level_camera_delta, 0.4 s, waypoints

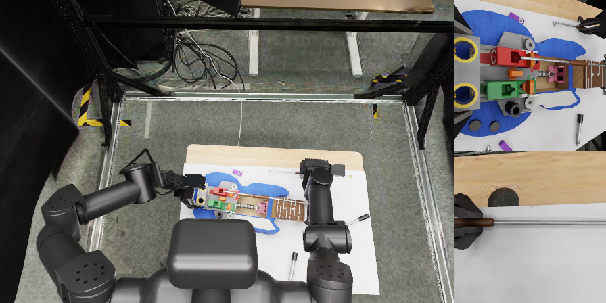R 354 1348 415, 0 98 18, -6 18 -98, 12. L -77 1241 292, 60 79 -8, -14 0 -99, 88. Camera 1364, 2 93 36, 100 -2 0

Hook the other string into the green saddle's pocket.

R492465494506501499488 L500500500500500500459
